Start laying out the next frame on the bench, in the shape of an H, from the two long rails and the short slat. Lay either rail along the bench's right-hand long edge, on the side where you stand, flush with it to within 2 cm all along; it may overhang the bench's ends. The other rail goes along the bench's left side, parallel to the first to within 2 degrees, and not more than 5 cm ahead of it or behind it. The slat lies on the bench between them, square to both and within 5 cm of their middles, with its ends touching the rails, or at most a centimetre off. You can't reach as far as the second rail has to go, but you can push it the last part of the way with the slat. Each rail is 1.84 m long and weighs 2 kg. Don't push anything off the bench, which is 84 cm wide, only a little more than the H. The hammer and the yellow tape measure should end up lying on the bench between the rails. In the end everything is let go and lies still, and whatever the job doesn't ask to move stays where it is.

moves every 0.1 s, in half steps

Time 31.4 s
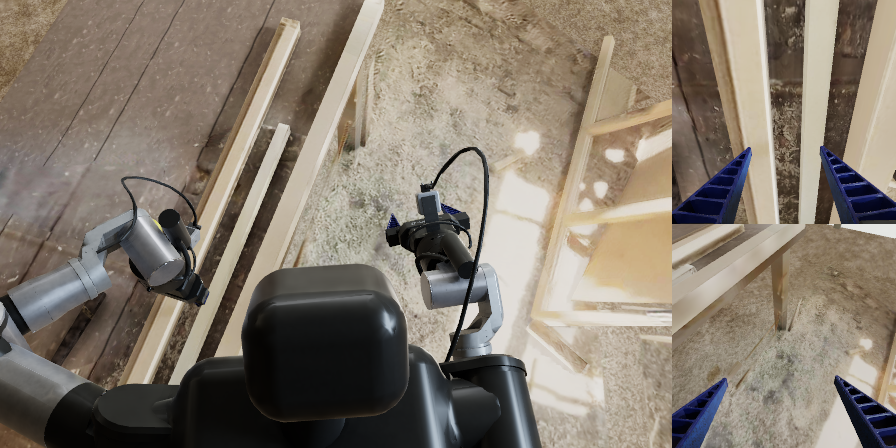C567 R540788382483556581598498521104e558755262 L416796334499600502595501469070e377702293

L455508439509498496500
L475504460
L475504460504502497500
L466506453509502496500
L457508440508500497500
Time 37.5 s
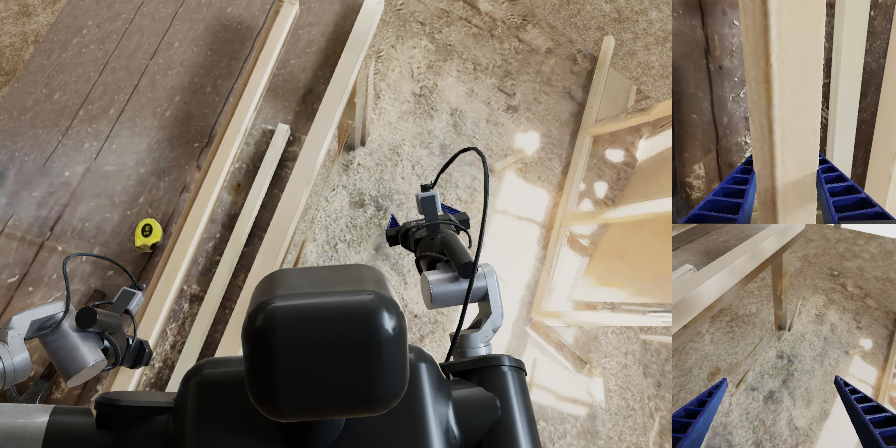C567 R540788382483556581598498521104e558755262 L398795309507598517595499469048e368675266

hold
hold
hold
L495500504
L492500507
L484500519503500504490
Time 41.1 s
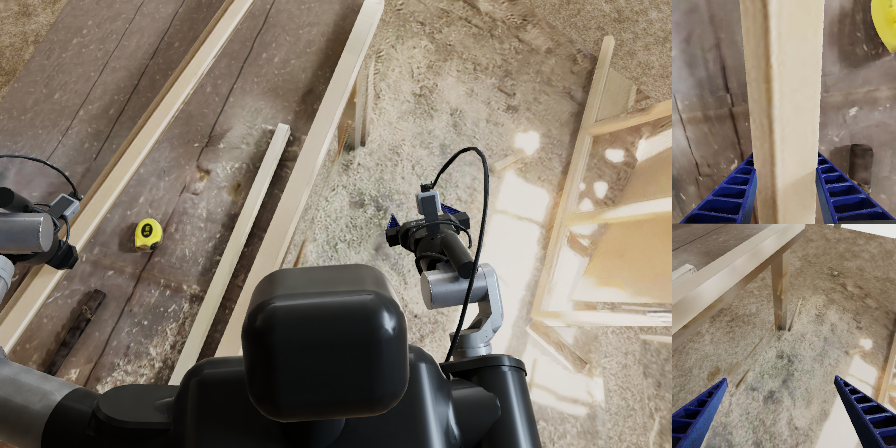C567 R540788382483556581598498521104e558755262 L349796362488596525587522456048e374700289

L468500536504498505490
L477506527
L483510520
L486514513
L489518512504500502490
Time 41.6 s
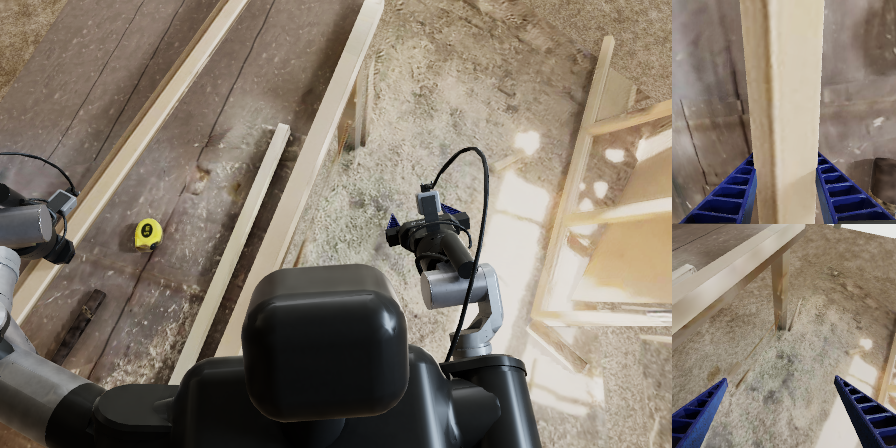C567 R540788382483556581598498521104e558755262 L345800366486596525587524457048e378705294

L495522511
L496526507
L494516504
L491512500
L500500500500500500490
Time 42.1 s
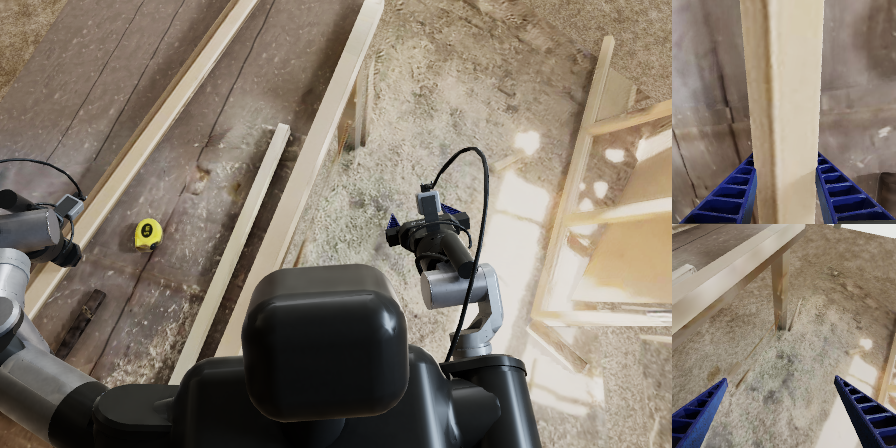C567 R540788382483556581598498521104e558755262 L346806366487596526587524456048e381709296

L500500500
hold
L493498501
L495498502
L494496504
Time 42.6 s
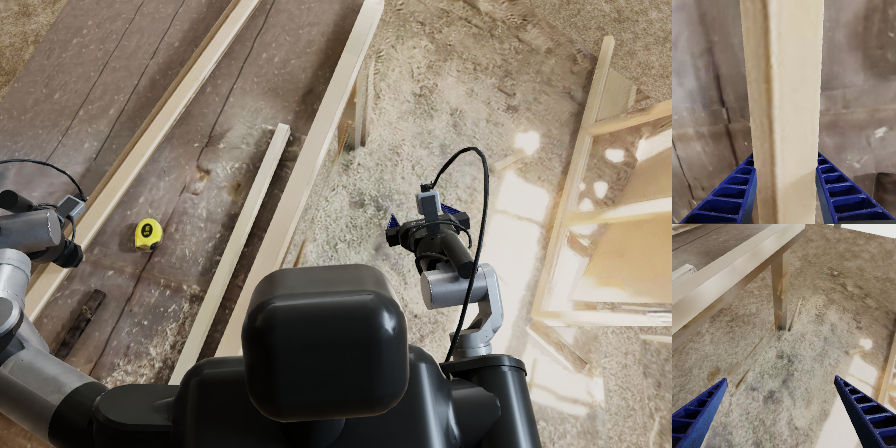C567 R540788382483556581598498521104e558755262 L347806366488596525587523456048e380709296

L494496504
L494496504
L494496504
L494496504
L494498504
L495502504
L495504504
L495504504
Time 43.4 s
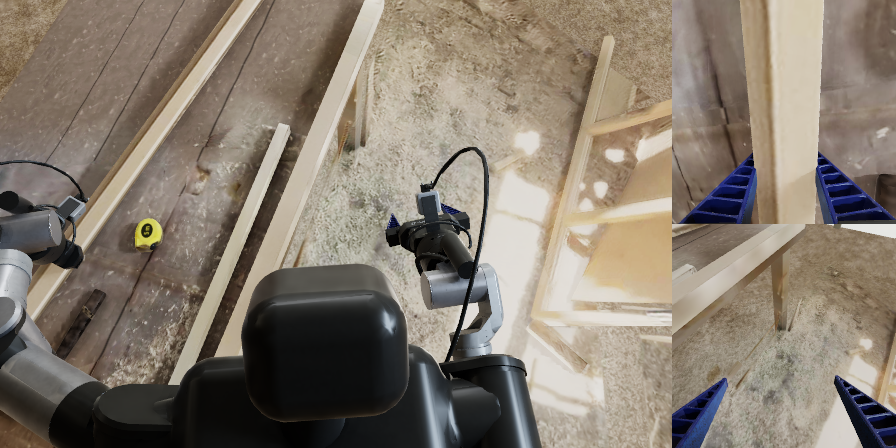C567 R540788382483556581598498521104e558755262 L347807366487596525586523455048e381710296

L495506504
L494506504
L494506504
L494506504
L494504504
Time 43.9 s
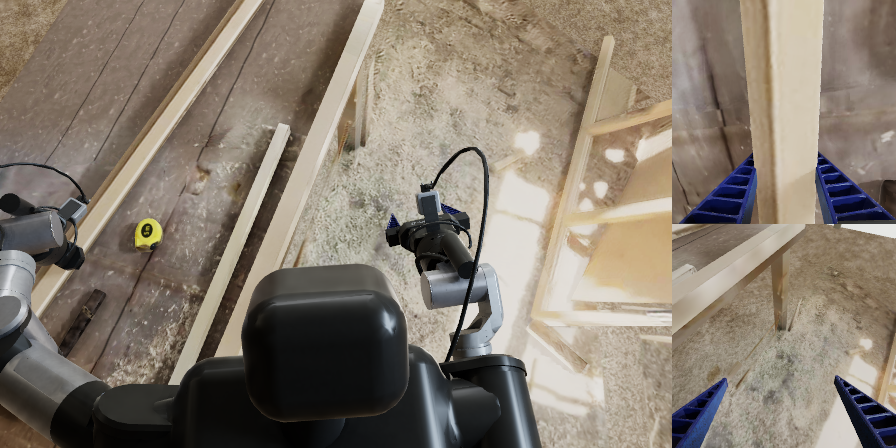C567 R540788382483556581598498521104e558755262 L347810366487596526586523456048e382712297

L495504504
L496504503502500501537
L497502501502500501537
L499504497499500502531
L503510490496500500511
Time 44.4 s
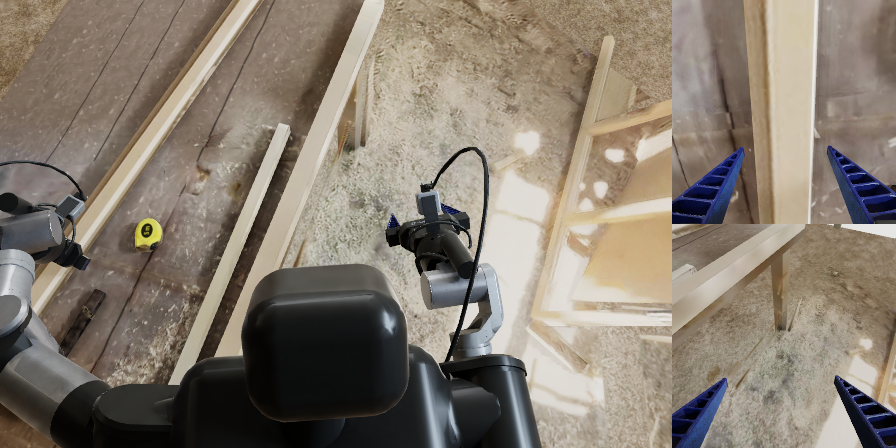C567 R540788382483556581598498521104e558755262 L346808368486595528586525456083e382712297

L503512490
L504512488
L505510491
L503510490
L501510489
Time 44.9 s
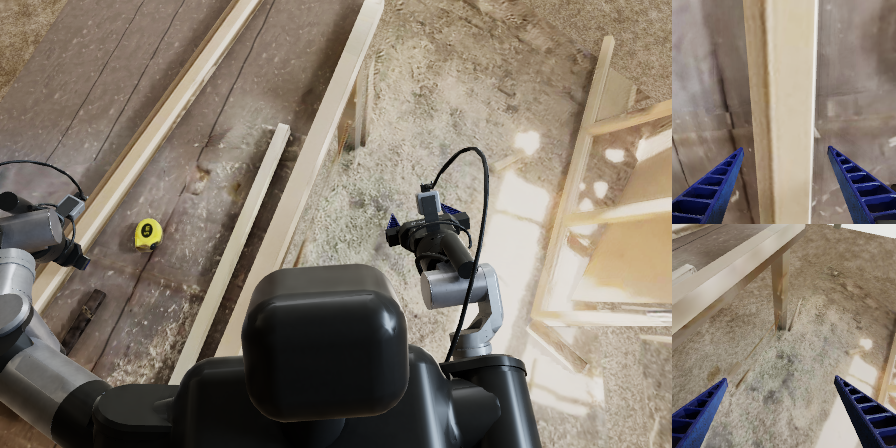C567 R540788382483556581598498521104e558755262 L346808368486595527586525456084e383712298

L505512489
L505512491
L503510490
L501510489
L503510490
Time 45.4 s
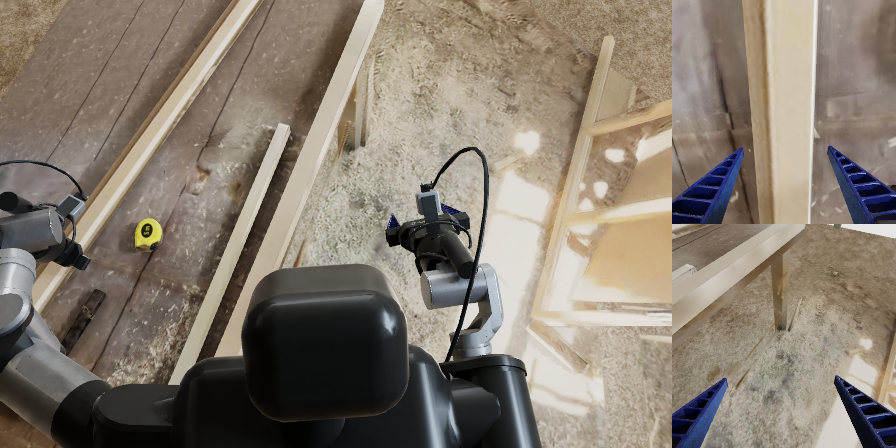C567 R540788382483556581598498521104e558755262 L346809368486595527586525456084e383712298

L503510490
L503510490
L503510490
L503510490
L503510490
L503510490
L501506494
L502504496
L501502498
L501502498
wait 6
L501490498
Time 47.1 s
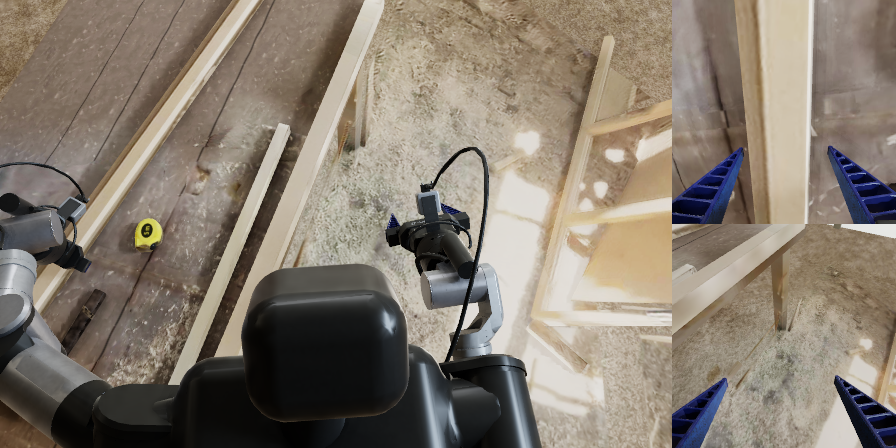C567 R540788382483556581598498521104e558755262 L346809367487596526587524456084e382711297

L501476498
L509446500503500499500
L521428499
L552424500505502496485
L581432499507502490485
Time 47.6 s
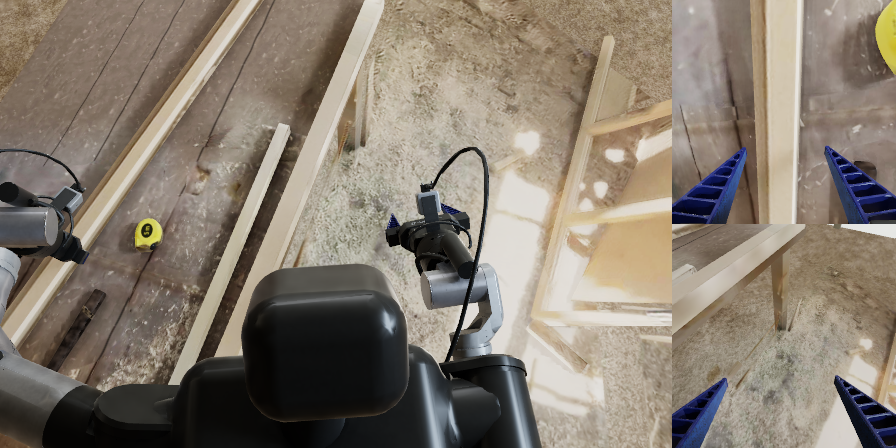C567 R540788382483556581598498521104e558755262 L353795366489595528588522459074e375701290

L597436495508502488478
L597436495508500488485
L591440497509500491492
L582444497509500491500
L560462497505502494500
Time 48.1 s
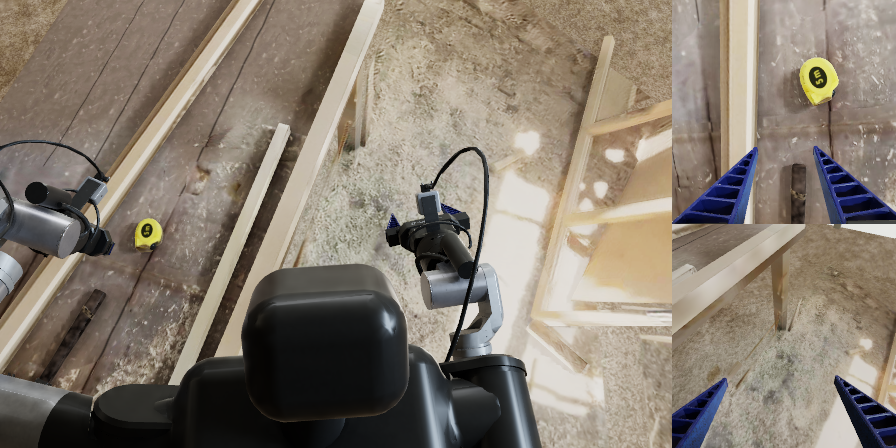C567 R540788382483556581598498521104e558755262 L375781365497594535591517461056e370689283

L536474500
L515486501
L504490505
L498496504
L498496504
L498496504
L499496502
L499496502
L499496502
L498496504
L498496504
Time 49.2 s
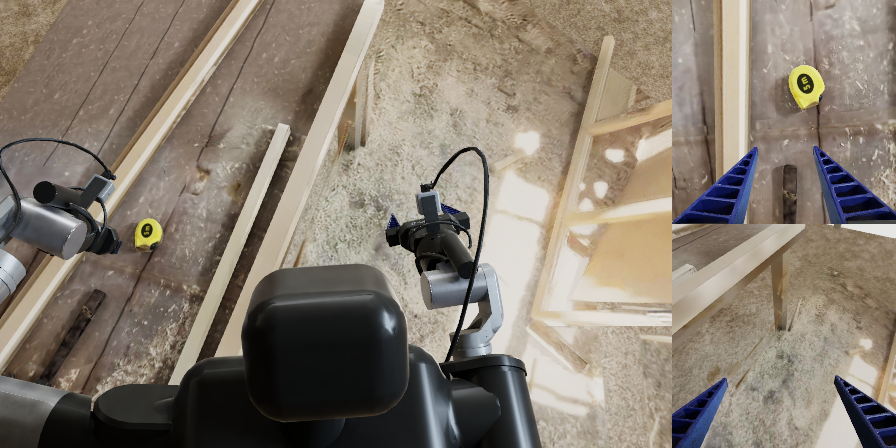C567 R540788382483556581598498521104e558755262 L379779365498594535591516461056e370688282

hold
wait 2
L504504500e499502497
L524522497501500498500e501514503
L555546490500502496500e504532506
L583564486498504495500e506550510
